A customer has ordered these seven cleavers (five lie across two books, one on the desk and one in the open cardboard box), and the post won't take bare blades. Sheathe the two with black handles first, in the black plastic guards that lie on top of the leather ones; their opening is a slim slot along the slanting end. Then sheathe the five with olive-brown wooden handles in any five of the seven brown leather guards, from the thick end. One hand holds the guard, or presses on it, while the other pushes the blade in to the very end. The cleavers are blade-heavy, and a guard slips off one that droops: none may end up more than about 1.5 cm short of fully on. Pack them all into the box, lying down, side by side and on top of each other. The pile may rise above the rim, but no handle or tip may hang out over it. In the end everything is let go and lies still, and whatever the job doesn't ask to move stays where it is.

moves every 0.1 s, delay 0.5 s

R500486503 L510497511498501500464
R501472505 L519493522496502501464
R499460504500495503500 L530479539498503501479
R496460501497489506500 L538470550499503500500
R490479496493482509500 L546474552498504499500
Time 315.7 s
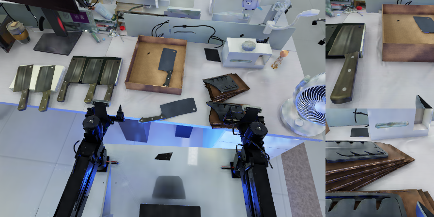C560 R590690359511525596599505488088 L441688361513526596599500487088

R486496491491478510500 L548481550495503500500
R484504489490477511500 L550492546493503501500
R483501488492476511500 L551499542491502501500
R484499488493477511500 L553505539490502502500
R484498487493477511500 L553506538490501502500
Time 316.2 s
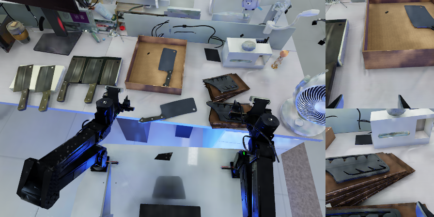C560 R591677360504529596599510493088 L454685376517539590598502480053

R485499487493477511500 L553507537490501503500
R485499486493477511500 L552507537489502503500
R482496486494478511500 L550508535489502503500
R481492486496479511500 L549510533489502503500
R483490489498484509500 L530520518492501502500
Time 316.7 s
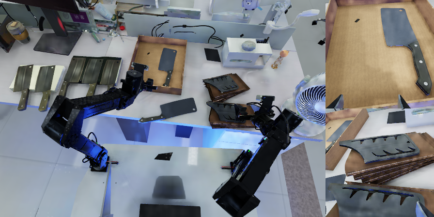C560 R588677355469542585594530519088 L479683399522552583596501474053

R485490492498489508500 L512528505496501501500
R490492495499494505500 L502518501
R494495497500497503500 L501503502
R496497498 L501494502
R497497499 L501495502
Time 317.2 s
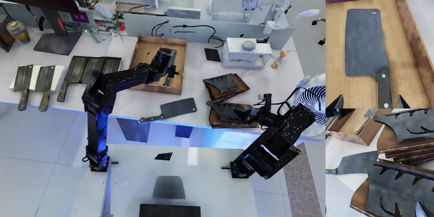C560 R584677350439546565578548540088 L503685417522564574595501470053

R497497499 L500496502
R497497499 L500495501
R497497499 L500495502
R497497499 L500496502
R498497500 L500496501
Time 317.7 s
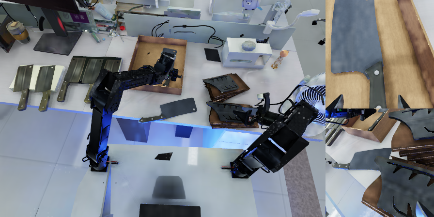C560 R581676349430543558571552547088 L506693417522568570595502469053

R499498500 L501496501
R499498501 L501496501
R499498501 L500496501
L500496501
L501496501
L501496501
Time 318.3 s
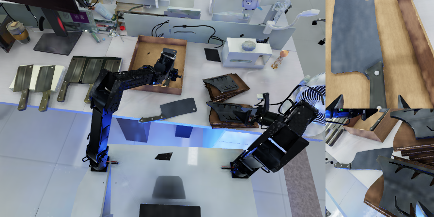C560 R581675348430543557570553547088 L506693417522568570595502469053

L500496501
L500496501
L501496501
L500496501
L500496501
L500507504
L500518507502501500500
L500525510502501500500
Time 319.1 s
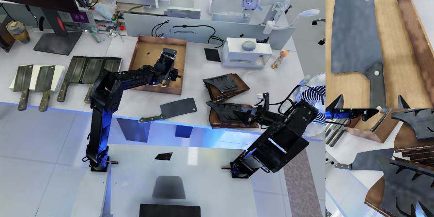C560 R580675348429542557570553547088 L506693418522568570595501469053

L502525511503501499500
L503519511504501498500
L503515510504501498500
L501506507503500498500
L500501503
L499501500500500500460
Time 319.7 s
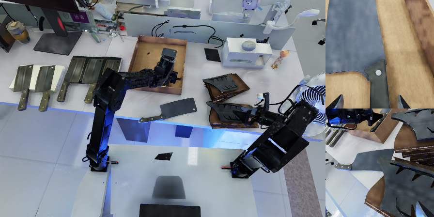C560 R580675348429542557570553547088 L506701420522567571595502469053

L499502500500500500460
L499502500500500501462
L499502500499500501479
L499502500499500501479
L499502500499500501479
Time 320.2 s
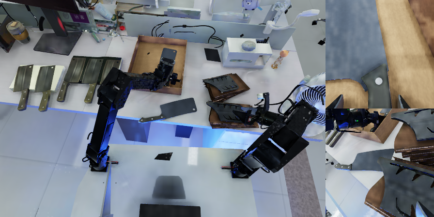C560 R580675348430542557570553547088 L506706423524563574595501469045

L498502499
L498502499
L499502499
L499502499
L498502499
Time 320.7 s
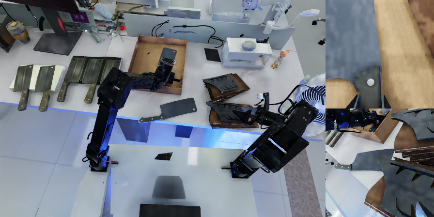C560 R580675348430542557570553547088 L507706423524563574595501469022

L499502499
L499502499
L499502499
L499502499
L498502499
L499502499
L499502499
L499502499
L500475502503500498490
L501449505505499496490
L502427507507499495490
L503411511510498494490
L501425508509498495490
L498447504506497497490
L498478502502498499490
L500493502501499499490
L501490503503499498490
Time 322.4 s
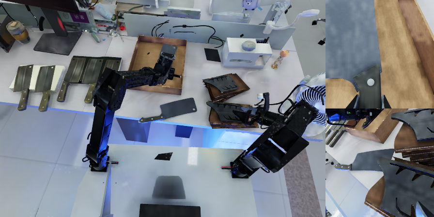C560 R580675348430542557570553547088 L507693423524563574595500468022

L503487505505499497490
L502486506505499497490
L502486506505499497490
L502485506505499497490
L502485506505499497490
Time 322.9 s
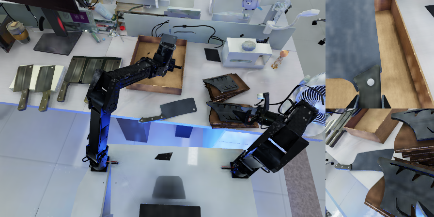C560 R580675348430542557570553547088 L506681423524562574595501469022

L502485506505499497490
L502485506505499497490
L502485506505499497490
L502487505505499497490
L501489504504499498490
L500492502
L500494501
L500494501
L500494501
L500494501
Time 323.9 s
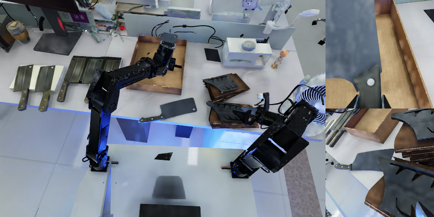C560 R580675348430542557570553547088 L506680424524560576595500470022

L500494501
L500494501
L500495501
L500497500
L500498500
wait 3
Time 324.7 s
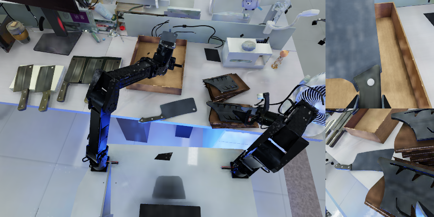C560 R580675348430542557570553547088 L506679424524559577595500470022

L493501484497500502490
L486504467495499505490
L483502451495506507490
L483499444495514507490
L486498449495521506490
L489499455496525505490
L489504457495526505490
L490505456494527505490
L491504455494528505490
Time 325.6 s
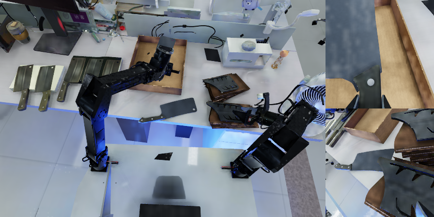C560 R580675348430542557570553547088 L501677410524563574594503466022

L491504453494529504490
L491504451494529504490
L491504450493529504490
R496508502500499500500 L492501450493529503490
R491515505500497500500 L492499449493529502490
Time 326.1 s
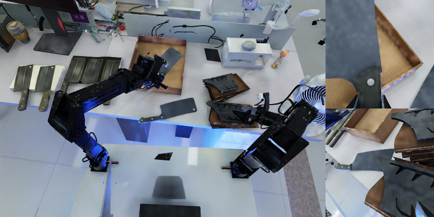C560 R580675348430542557570553547088 L495674393543567560578506438022

R487523508500495500500 L491498449493529502490
R484528511500494500500 L491497450493529502490
R487524511500495500500 L490497449493529501490
R491518510500497500500 L490497446492529500490
R496509506 L496505451491524500490
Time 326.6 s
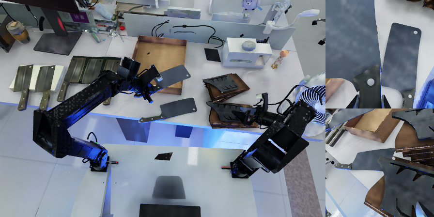C560 R579677349429542556569553548088 L487670373560573533543506410022

R500504503 L501513458490520499490
L514515475492512499490
L526513486493505499490
L521507493494502498490
L509504495494500498490
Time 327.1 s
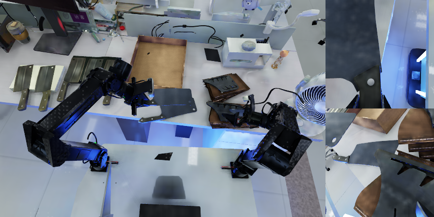C560 R573687352424542549565554554088 L482668357562578508507504400022

L502503492493500499490
L502503491493501499490
L502503491493502499490
L502503490493502499490
L502503490493502499490
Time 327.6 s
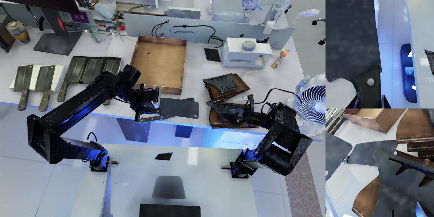C560 R573687352424542549565554554088 L487672351561579497491503400022

L502503490493501499490
L501503491493501498490
L501502491493502498490
L502502490493502498490
L503502489493502498490
L503501489493502498490
R498504500 L510503492493501498490
R497507501 L518504495492500497490
R497509501499499500500 L521505496493500497490
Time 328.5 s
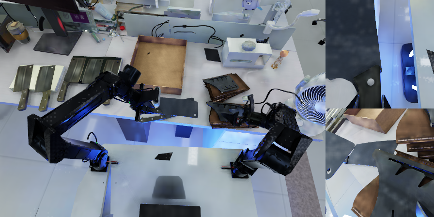C560 R573688353424542549565554554088 L487673351561579498493503400022

R498508502 L520504495494500498490
R498506501 L518504494494501498490
R499502501 L517505494494501499490
R500501500 L510504492494501499490
L504503491495502499490
L501502491495502499490
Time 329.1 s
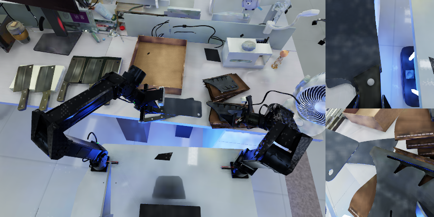C560 R572690353424542549564555553088 L492674352562579497494502400022

L501503492494502499490
L501503491494502499490
L501503491494502499490
L501503491494502499490
L501503491494502499490
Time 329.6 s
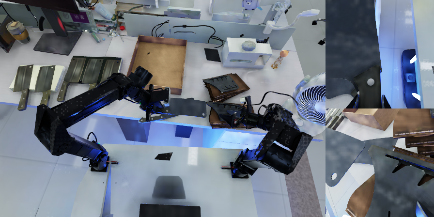C560 R572691353423542549564555553088 L497675352562579497494502400022

L501503491494502499490
L501503491494502499490
L501503491494502499490
L501502494495501500490
L500501496
L500500497
L501499498
L501499498
L501499498
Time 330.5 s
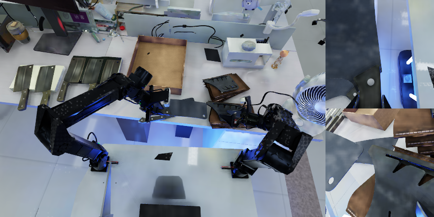C560 R571691353423542549564555553088 L497675351562578494493499400022

L501499498
L501499498
hold
hold
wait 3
R500501500 L501502503502499500490
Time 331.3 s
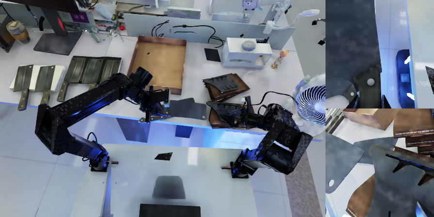C560 R572691353423542549564555553088 L497675350562578493493497400022

R499503500 L502503507504498501490
R499503500 L502503507504498501490
R499502500 L500503505502498501490
L499503503
L499503503
L499503502
L499502502
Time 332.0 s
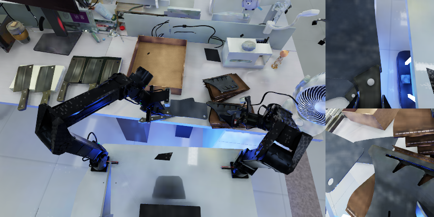C560 R572691353423542549564555554088 L497675351563578494493498400022

L499502503
L499502503
L499502502
L499502502
L499502502
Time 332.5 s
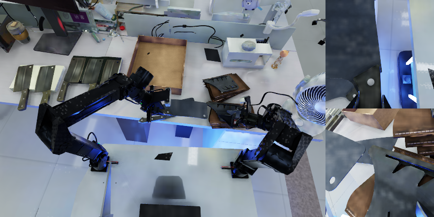C560 R571692353424542549564554554088 L498675351562578495494498400022

L499502502
L499502503
L499502503
L499501502
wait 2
R501500500 L499504501
R501499501 L498507501
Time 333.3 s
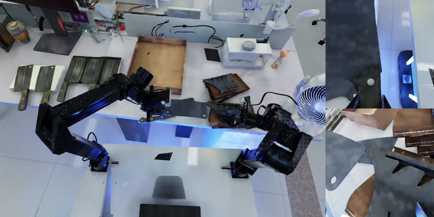C560 R571692353424542549564554554088 L498676351562578495494499400022

L498505501
L499502501
hold
hold
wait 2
L500499501
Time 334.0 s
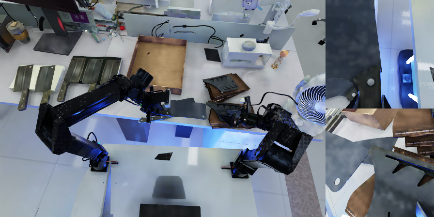C560 R571692353424542549564555554088 L497677351562578495494498400022

L500498501
L500498501
hold
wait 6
L501500500
hold
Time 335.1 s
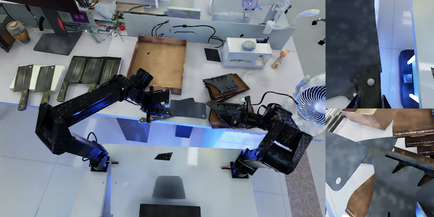C560 R571692353423542549564555553088 L497677351562578496495499400022

L502500500
L503500500
L504501500
L505501500
L506501501
L507501502
L505501501
L504501501
L502501501
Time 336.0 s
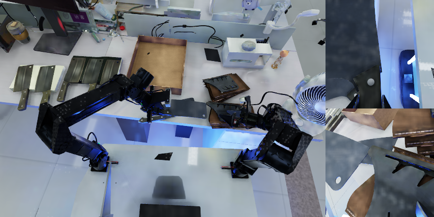C560 R571692353423542549564555553088 L498677352562579496495499400022

L502501501
hold
hold
hold
hold
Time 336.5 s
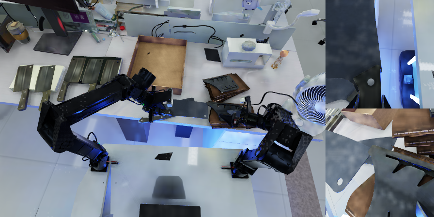C560 R572692353424543549564555553088 L499677352562579496495499400022

hold
R499505496497500499500
R499510493494500498500
R500510494494500498500 L505502498
R500509494494500498500 L511504496499501499490
R500509494495500498500 L520505496
R500509494494500498500 L526506498
R500509494494500498500 L530507499
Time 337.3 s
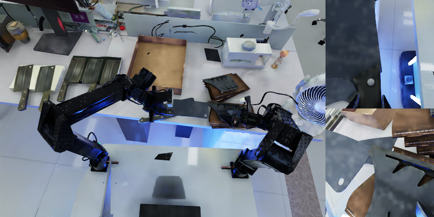C560 R572692353424543549564555553088 L500677352562578496495499400022

R500510494494500498500 L530506501
R500510494494500498500 L530506503
R500510493494500498500 L530506505
R499511493493500498500 L530506503
R499511493493500498500 L527505501
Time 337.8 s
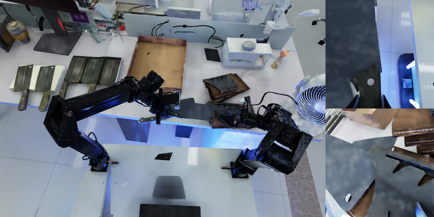C560 R571692353424543549564555553088 L507680351562578494493498400022

R500503497498500499500 L516502500
R500496501502500500500 L506500500
R499497501
hold
hold
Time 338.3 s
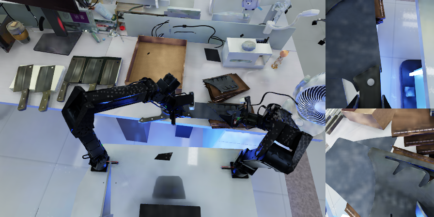C560 R572692353424542549564555553088 L522684352562578495495498400022

hold
hold
R500505497497500499500
R500510494494500498500
R500510494494500498500 L510503498501499499490
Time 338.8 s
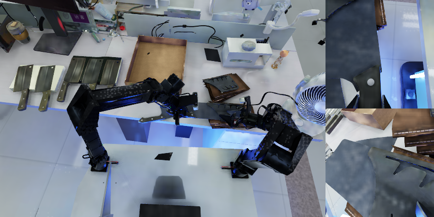C560 R572692353424543549565554553088 L525684352562578495495498400022

R501510495494500498500 L521506498
R500509495494500498500 L530508497501498499490
R500509494494500498500 L532508497501498499490
R500509494494500498500 L527506498
R501510494494500498500 L522505499
R501510494494500498500 L519504499
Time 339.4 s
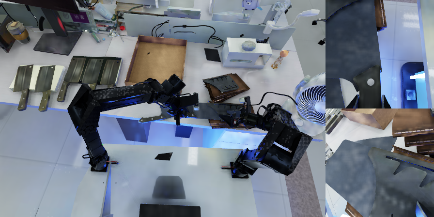C560 R571692353424543549565555553087 L527685352562578496495499400022

R500510494494500497500 L518504500
R500510493494500497500 L517503500
R501511493493500497500 L517503500
R501504498498500499500 L511502499
R500496502502500501500 L505501499
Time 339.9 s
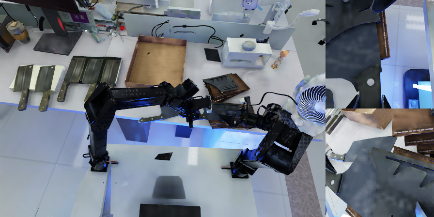C560 R571692353424543549564555553087 L540688352562578498497500400022

R500497501 L504501500
R500498501 L504501500
R500498501 L504501500
L504501500
L503501500
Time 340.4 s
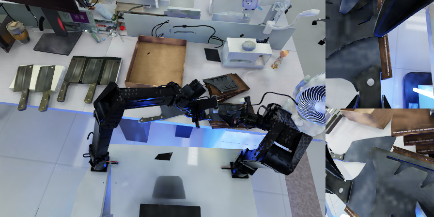C560 R572692353424543549565554553087 L545689352562578498497499400022

L503501500
L503501500
L503501500
L503501500
L503501500
L502501500
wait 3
R504479499501499499500
R508459498502499498500
R508455494508499491500 L499501501
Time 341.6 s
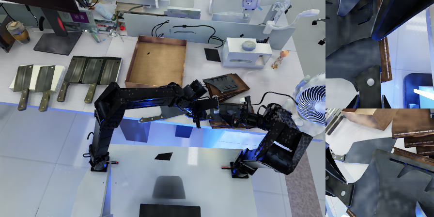C560 R572692353424542549565555553087 L546690352563578498497500400022

R506463491512499486500 L498501501
R506468492514498483500 L501493499500500494490
R507470493514498482500 L503484499500500488490
R507470494514498481500 L504478499500501484490
R507471494515498482500 L506474500501501481490
R507472494515498482500 L504455505502499480490
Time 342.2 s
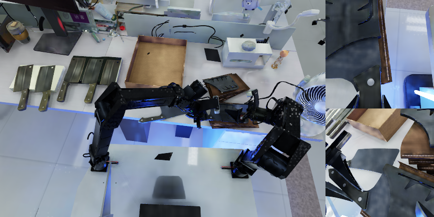C560 R575678353426543552568546557087 L547690352563577498497501400022

R507472494514498483500 L499438510502497481490
R505478495511499486500 L498439511502497483490
R503485496508499490500 L498451509502498486490
R502493498504499494500 L498478505500499495490
R501497499501499497500 L499495501500499500490
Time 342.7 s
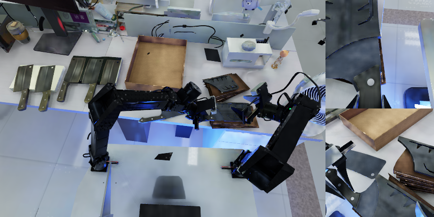C560 R579662351438548562574510566087 L547687350575566498496501400022

L499498500
L501495502
L501494503
L501494503
L501494503
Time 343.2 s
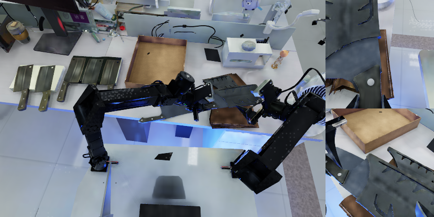C560 R581653350445548568573489567087 L546671354585553502501503400022

L501494503
L501494503
L501494503
L501494502
L500495502
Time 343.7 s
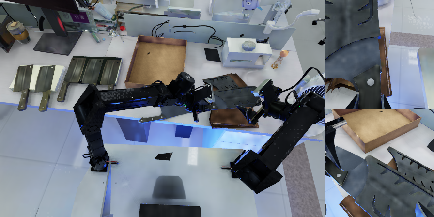C560 R581653350445549568573489567087 L545671353584554502501502400022

L500497501
L500497501
L500496501
L500497501
L500497501
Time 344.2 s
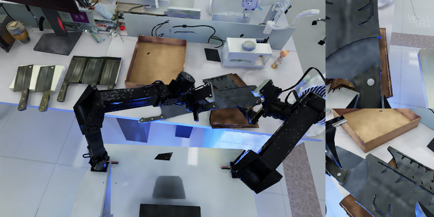C560 R581653350445549568573488567087 L546671354584554502501503400022

L500497501
L500497501
L500497501
L500497500
L500497500
L500498500
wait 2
L492501511500495500490
L483504522499489501490
L473505537499481502490
L467505544499477501490
L465503547500476501490
L465502547500476500490
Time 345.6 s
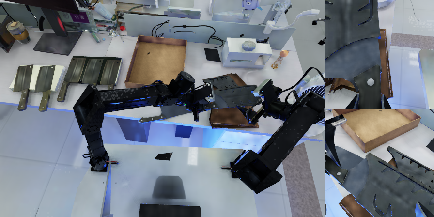C560 R581653350445549568573488567087 L545670354585553503502503400022

L464502547500476500490
L463503547500475500490
L463504548499475501490
L464504548499475501490
L463503548500475501490
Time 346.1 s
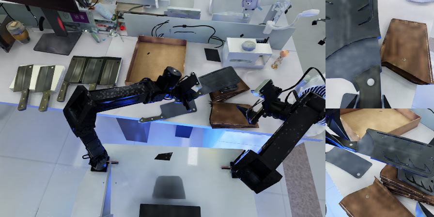C560 R581653350445549568573488567087 L531672370579555528532503405022

L463503548500475501490
L460506546499475502490
L458510544497474503490
L457511544497474503490
L457511545497474503490
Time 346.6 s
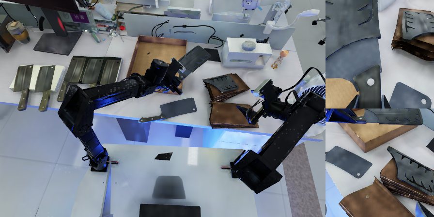C560 R581653350445549568573488567087 L514672390562556556566503425022

L460519546499475502490
L462529546500477501490
L467544538498481502490
L471551532497485502490
L482548523496490502490
